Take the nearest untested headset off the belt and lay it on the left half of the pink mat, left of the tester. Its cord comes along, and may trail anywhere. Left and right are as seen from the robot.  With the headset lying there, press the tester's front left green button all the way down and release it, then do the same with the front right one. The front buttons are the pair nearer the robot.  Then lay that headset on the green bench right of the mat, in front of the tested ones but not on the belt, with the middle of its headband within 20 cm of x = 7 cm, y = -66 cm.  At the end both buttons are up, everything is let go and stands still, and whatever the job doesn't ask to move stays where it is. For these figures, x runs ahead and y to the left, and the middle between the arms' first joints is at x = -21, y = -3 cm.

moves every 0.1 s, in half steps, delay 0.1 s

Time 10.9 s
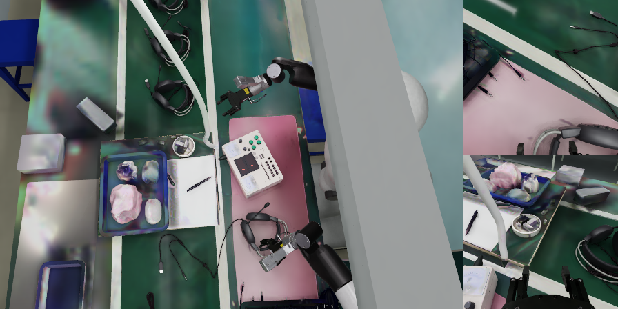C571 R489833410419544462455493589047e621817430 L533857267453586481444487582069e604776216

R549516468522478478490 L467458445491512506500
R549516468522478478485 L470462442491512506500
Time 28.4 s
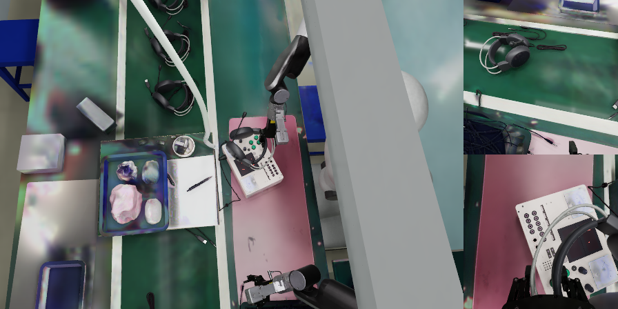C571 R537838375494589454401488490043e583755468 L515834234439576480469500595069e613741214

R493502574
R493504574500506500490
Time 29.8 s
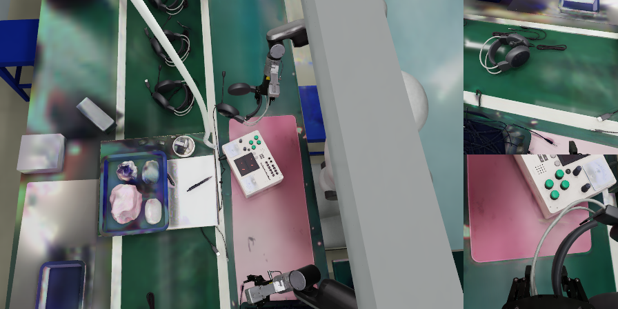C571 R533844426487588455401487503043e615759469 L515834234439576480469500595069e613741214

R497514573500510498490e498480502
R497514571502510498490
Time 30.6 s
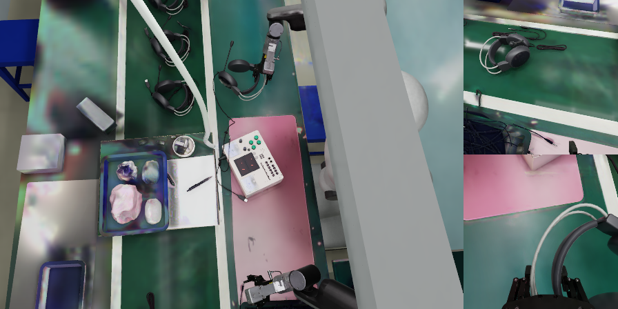C571 R531849455482588457402487515043e613756470 L515834234439576480469500595069e613741214

R497516573502510498490
R499516571502510498490
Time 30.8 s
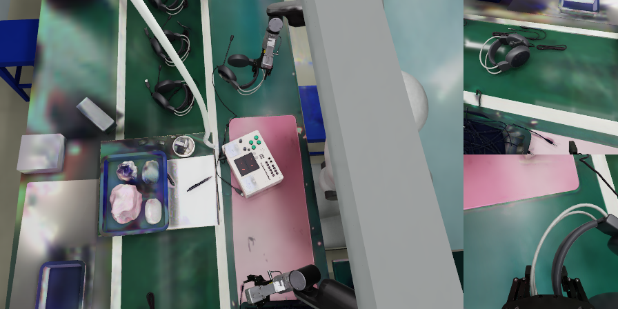C571 R530850462481588457402487518043e610755470 L515834234439576480469500595069e613741214

R498516569500508500490
R504524568500506500490
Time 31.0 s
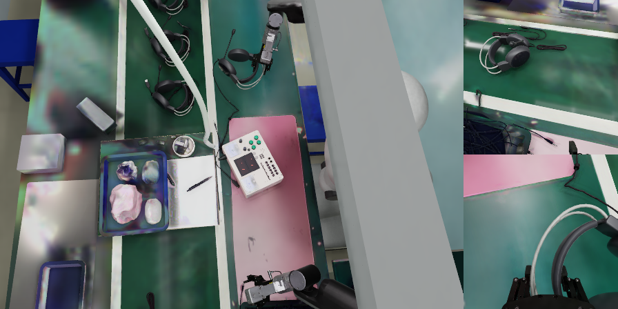C571 R530851470479588458403487521043e608755470 L515834234439576480469500595069e613741214

R508530567500506498490
R517538560500506498490
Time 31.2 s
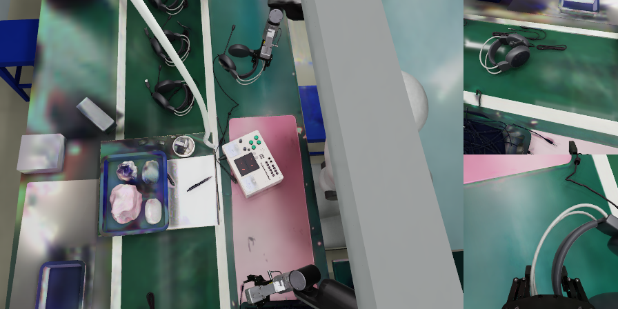C571 R531854476478588458404487523043e604756471 L515834234439576480469500595069e613741214

R519542550
R517530532
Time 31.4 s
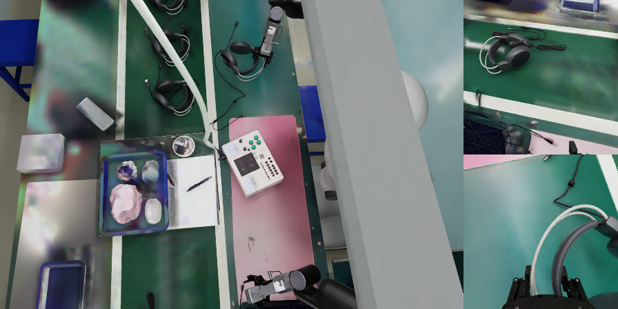C571 R532858482477588459404486525043e600756471 L515834234439576480469500595069e613741214

R516526521
R515528519
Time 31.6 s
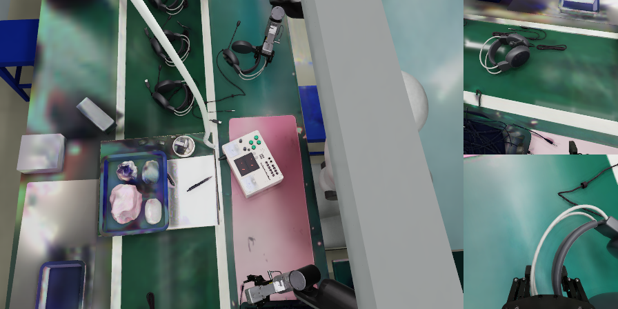C571 R533860485477588459404487525043e597757471 L515834234439576480469500595069e613741214

R519528518
R516522515
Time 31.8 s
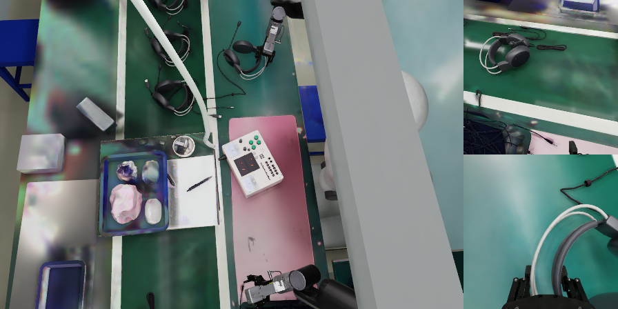C571 R535863487477588459404487525043e595757471 L515834234439576480469500595069e613741214

R510516510
R507516507
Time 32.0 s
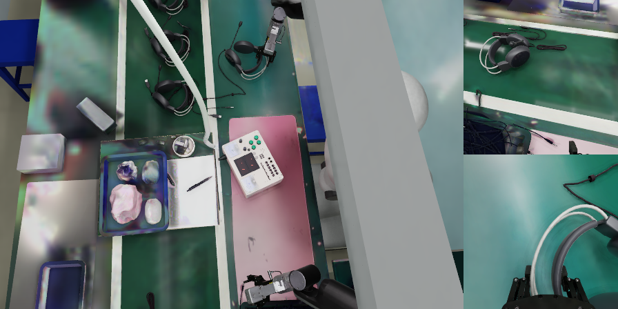C571 R536865488477588459404487525043e593758470 L515834234439576480469500595069e613741214

R506514503
R506516503
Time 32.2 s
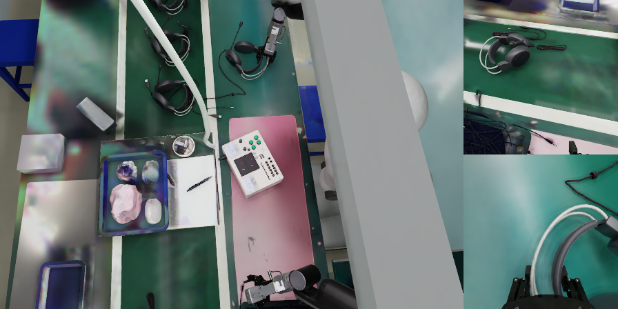C571 R537866488477588459404487525043e591758470 L515834234439576480469500595069e613741214

R503516505
R503516505
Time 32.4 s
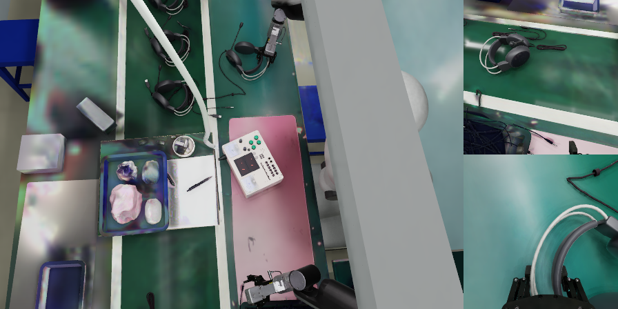C571 R537868489477588459404487525043e590759470 L515834234439576480469500595069e613741214

R506514503
R504508501
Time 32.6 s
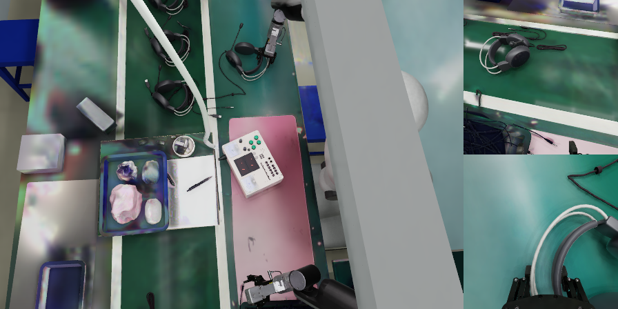C571 R537869489477588459404487525043e588759470 L515834234439576480469500595069e613741214

hold
hold
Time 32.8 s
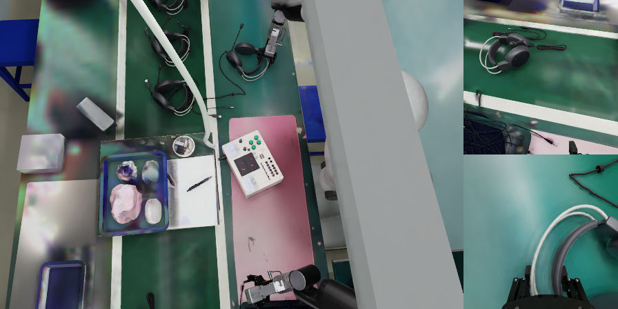C571 R537870489478588459404487525043e588760470 L515834234439576480469500595069e613741214

hold
R502500502500502500527
R502500502500502500527
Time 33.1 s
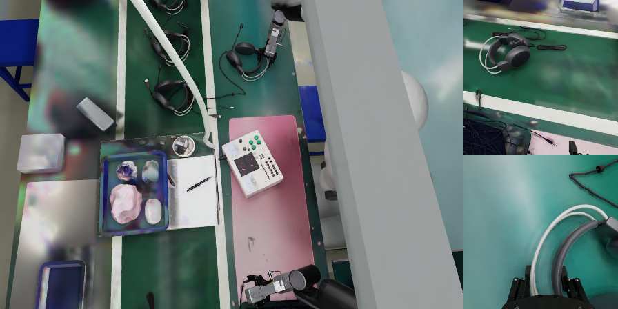C571 R537870489477588459404487525044e588760470 L515834234439576480469500595069e613741214

R502502500500500498523
R502500500500500498507
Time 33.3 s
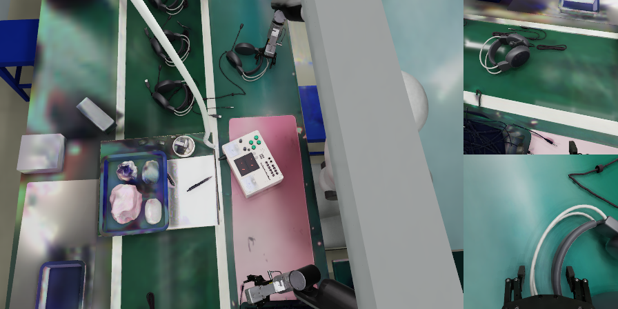C571 R537870489477588459404487525065e588760470 L515834234439576480469500595069e613741214

hold
hold
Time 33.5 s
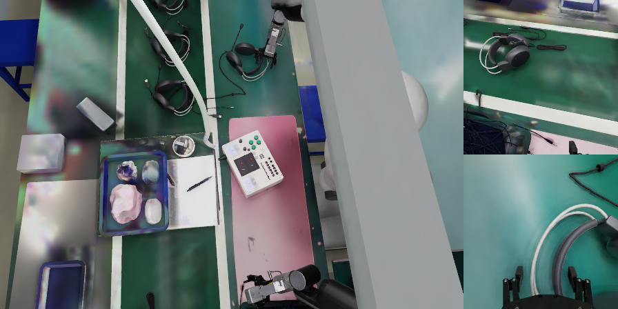C571 R537870489478589459404487525068e588760470 L515834234439576480469500595069e613741214

hold
R505486507
R508472514
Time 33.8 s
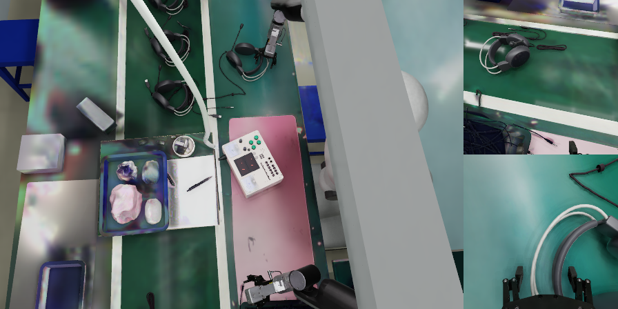C571 R538869489478589459404488525068e588760470 L515834234439576480469500595069e613741214

R509448526
R512432533
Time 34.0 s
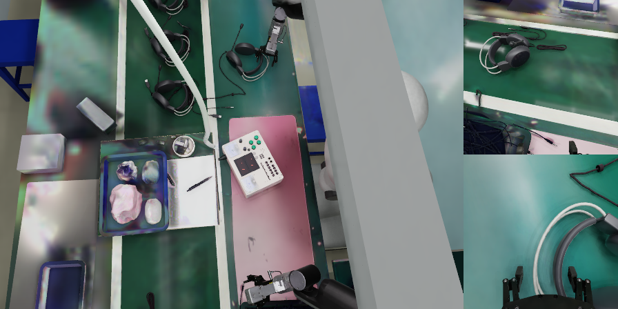C571 R539866491479589459404489524068e591758470 L515834234439576480469500595069e613741214

R512424537
R510424536
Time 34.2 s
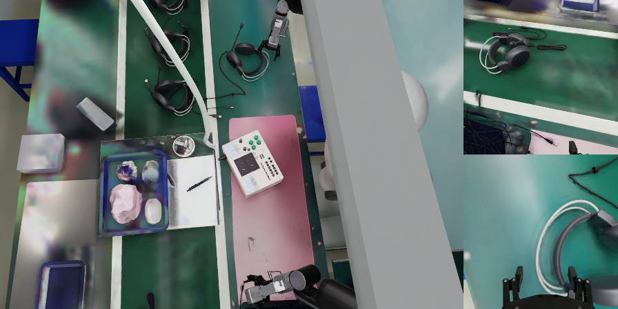C571 R541859494480589459404489524068e595757471 L515834234439576480469500595069e613741214

R505440527
R502458521
